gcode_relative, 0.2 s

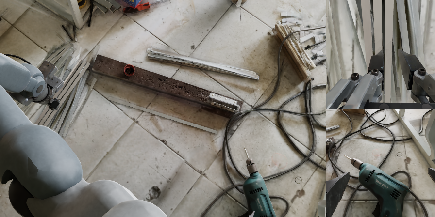R 301 -205 229, 80 14 -58, 16 -99 -3, 101. L 90 552 64, 0 -1 -100, 23 -97 1, 20. Camera 110 35 1441, 17 17 -97, 70 -71 0

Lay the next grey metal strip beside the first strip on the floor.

T2 G91 G1 X0.3 Y1.1 Z-11.8 A0.0 B0.0 C0.0 S19.5
